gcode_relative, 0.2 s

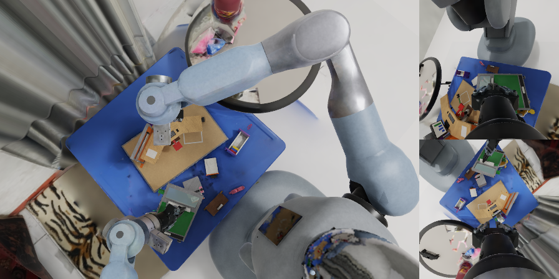R 507 -28 306, 11 -6 -99, 72 69 4, 23. L 286 153 155, -18 -46 -87, -30 87 -40, 7. Camera 267 52 1304, 10 -11 -99, -73 -69 0

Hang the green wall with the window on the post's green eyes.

T1 G91 G1 X-5.5 Y0.2 Z0.0 A1.4 B2.5 C-4.6 S24.5
T2 G91 G1 X16.7 Y-14.3 Z16.4 A-3.7 B-1.9 C3.5 S0.0
